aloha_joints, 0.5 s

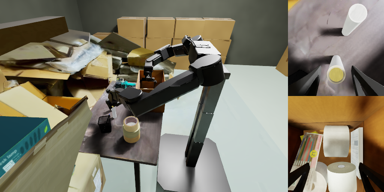R joints -54 52 76 -105 -57 42 53, 326 -154 162, -3 42 -91, 100 9 0, 91. L joints 66 -19 -92 65 74 5 -48, 565 49 106, 29 -28 -91, -69 -72 0, 55. Camera 216 869 793, 11 -82 -56, -99 -14 0
[1.147, -0.335, -1.599, 1.126, 1.296, 0.082, -0.835, 0.55, -0.936, 0.909, 1.328, -1.839, -0.992, 0.728, 0.933, 0.91]

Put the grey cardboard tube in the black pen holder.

[1.131, -0.334, -1.581, 1.117, 1.278, 0.070, -0.835, 0.37, -0.936, 0.909, 1.328, -1.839, -0.992, 0.728, 0.933, 0.92]
